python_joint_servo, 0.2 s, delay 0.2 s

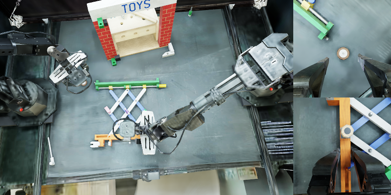R joints 23 30 3 -26 32 47, -176 52 21, 3 50 -87, 100 -6 0, 19. L joints 29 -18 57 -14 47 88, 75 268 46, -13 -16 -98, -64 76 -4, 55. Camera -290 14 818, 32 -2 -95, -8 -100 -1
right.servo_j([0.402, 0.530, 0.046, -0.449, 0.550, 0.812])
right.gripper.move(0.019)
left.servo_j([0.505, -0.311, 1.002, -0.249, 0.813, 1.535])
left.gripper.move(0.055)

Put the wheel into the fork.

right.gripper.move(0.012)
left.servo_j([0.489, -0.257, 0.940, -0.195, 0.901, 1.785])
left.gripper.move(0.056)
